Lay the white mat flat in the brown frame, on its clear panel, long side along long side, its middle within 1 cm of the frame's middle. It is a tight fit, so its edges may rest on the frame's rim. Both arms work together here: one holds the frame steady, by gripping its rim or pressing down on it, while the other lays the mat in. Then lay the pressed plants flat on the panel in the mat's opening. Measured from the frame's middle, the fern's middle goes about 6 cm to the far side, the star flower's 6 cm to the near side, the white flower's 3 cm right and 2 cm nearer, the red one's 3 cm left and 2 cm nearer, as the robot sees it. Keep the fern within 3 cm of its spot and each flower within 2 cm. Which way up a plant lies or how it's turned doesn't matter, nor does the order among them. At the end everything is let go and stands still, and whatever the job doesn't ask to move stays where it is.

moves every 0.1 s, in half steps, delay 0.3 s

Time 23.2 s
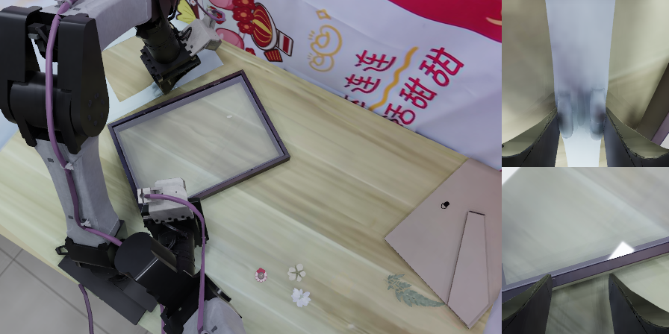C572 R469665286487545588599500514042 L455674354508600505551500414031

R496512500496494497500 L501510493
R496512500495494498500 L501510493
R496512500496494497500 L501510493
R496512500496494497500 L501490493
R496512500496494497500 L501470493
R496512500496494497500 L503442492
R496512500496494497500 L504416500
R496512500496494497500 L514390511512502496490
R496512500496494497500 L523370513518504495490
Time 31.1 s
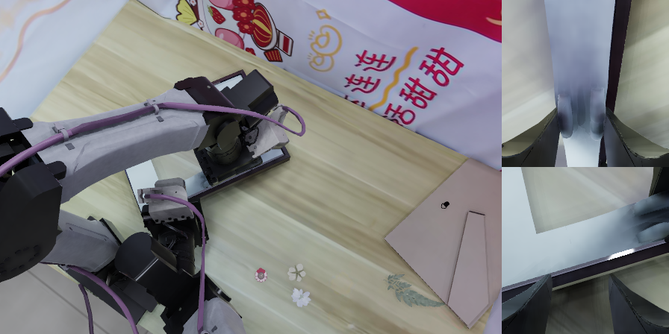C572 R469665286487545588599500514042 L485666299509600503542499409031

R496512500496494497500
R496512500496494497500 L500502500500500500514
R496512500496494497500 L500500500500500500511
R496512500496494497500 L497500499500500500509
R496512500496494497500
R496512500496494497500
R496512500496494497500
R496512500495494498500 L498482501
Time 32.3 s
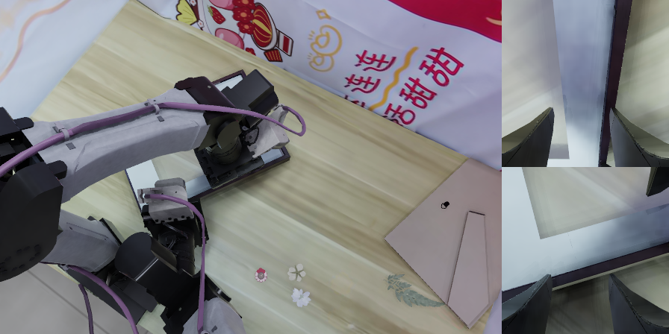C572 R469665286487545588599500514042 L484665299507600502542499409042

R497496499500494504500 L479444572505502493500
R497494499502494504500 L474462567504504495500
R497484499503494505500 L471478569502508499500
R496476500504494507500 L467486571498510501500
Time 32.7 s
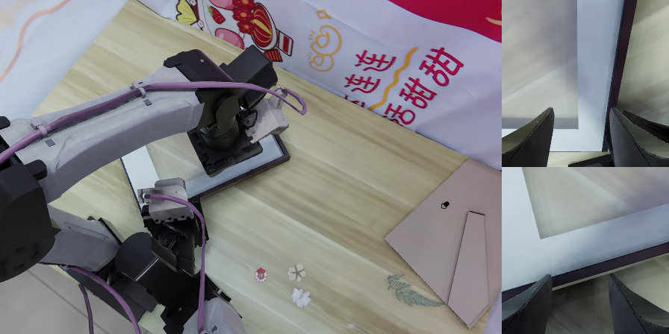C572 R469665286487544589599501514042 L483655306508600504545500411042

R496470502505494509500 L462486578497508499500
R495470503505494509500 L475488556499508498500
R495464503505494509500 L471480549500508496500
R491448509508496512500 L464470548498506496500
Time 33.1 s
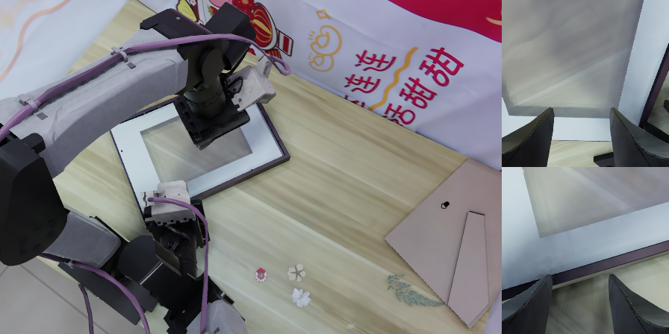C572 R469665285486543589599502515042 L477652318507600505546501411042

R482424521515498519500 L458466558500504496500
R483402515507496517500 L459460551503490489500
R486382507497496515500 L460454536508478485500
R484360508491496518500 L458444519510468481500
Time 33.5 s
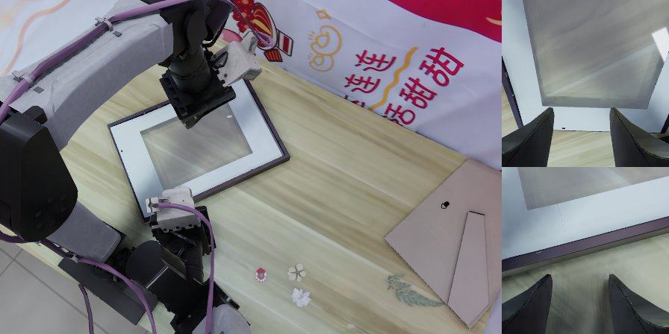C572 R471669282486548587599499517042 L471647326507600505546501411042

R465358527506498529500 L474454507508476485500
R463358528503498532500 L474438502511472483500
R489382510492498524500 L470428498513466482500
R511388499484498522500 L458416497516458478500
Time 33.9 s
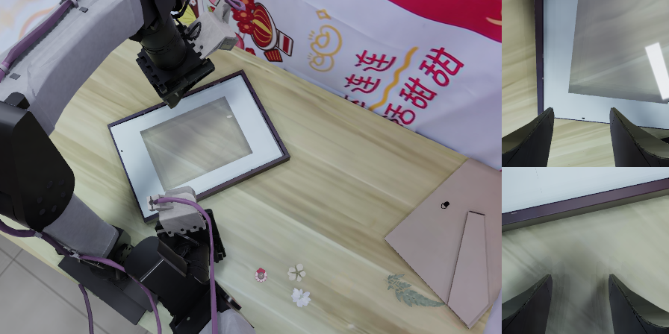C572 R476666277489562578598492520042 L464642331510599509558502418042

R489390514500500530500 L473432496513468482500
R491398514498498530500 L476436497513470482500
R505412502490496523500 L474438493511468483500
R499412512497498524500 L477448494511474486500
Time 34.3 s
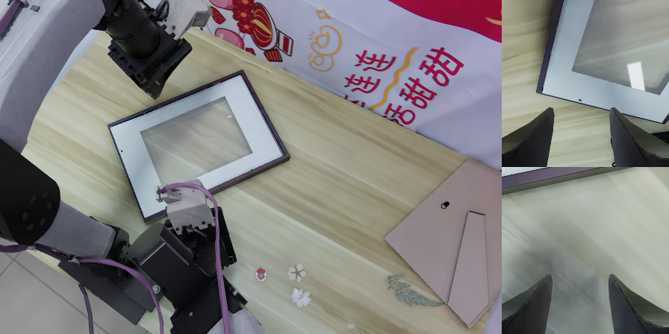C572 R484663271493575566597490521042 L457632331514597518571503430042

R496410513499496525500 L485452497511480487500
R509414504492492520500 L490460494509484486500
R502418512498494519500 L493470495506488490500
R502420517499492521500 L497474495504492491500
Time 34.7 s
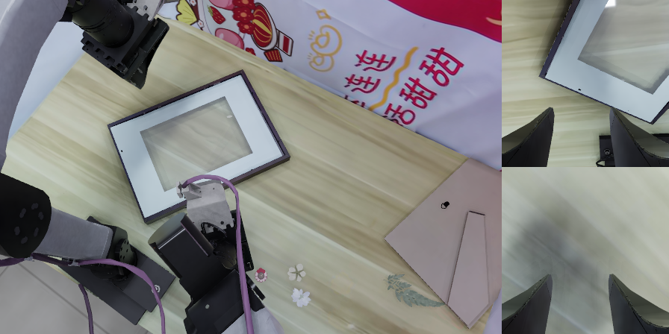C572 R490663265495585552597492522042 L454626331516596524580502440042

R511424508493492517500 L502478495505496493500
R506426515500494518500 L502482495505498493500
R503430519500492518500 L500484496503498494500
R509434513497490515500 L500484496503498494500
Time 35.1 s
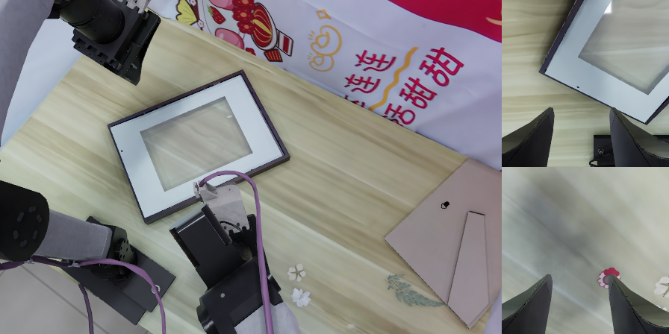C572 R500663258499594534597492524042 L452625331516595525583501444042

R504438521502492517500 L500486496504498495500
R491458534512492519500 L501490497
R484472538516494519500 L501494497
R486482534515496515500
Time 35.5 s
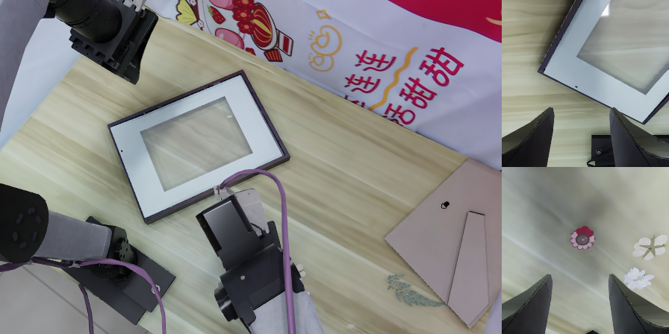C572 R507662253501598520596493526042 L452623330518595526583500444042

R491490525511498512500
R491490525511498512500
R488488529514498513500
R483486532516500514500
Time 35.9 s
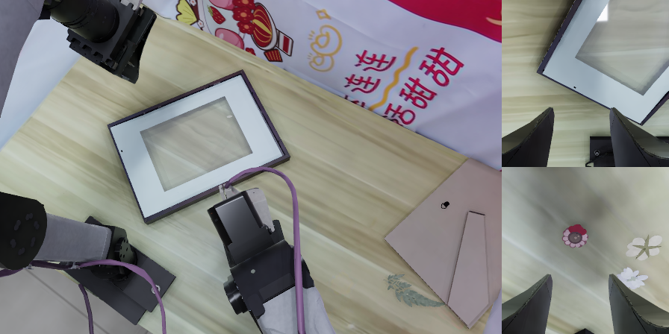C572 R508664253499598519596495528042 L453622330519594528583500444042

R483486532515500512500
R481486532515500512500
R482488534515500512500
R482482534516500514500
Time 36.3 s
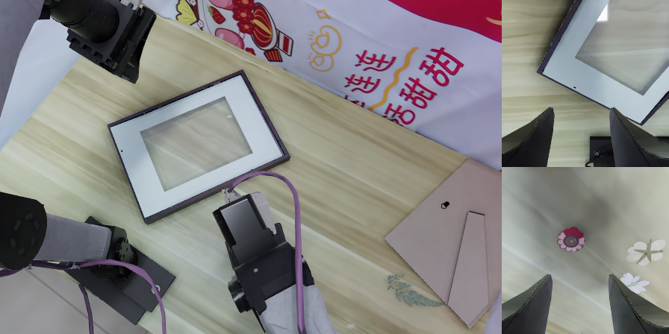C572 R508667252499598518596496529042 L453622330519594528583500445042

R481476532515500512500
R480472535516500514500
R480470535516500514500
R480470535516500514500
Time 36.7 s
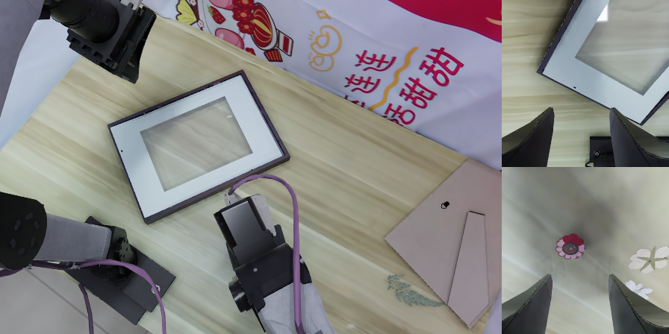C572 R508669252499599517596496529042 L453622330519594528583500445042

R480470535515500512500
R484470531514500511500
R485470528514500509500
R488472524513500507500
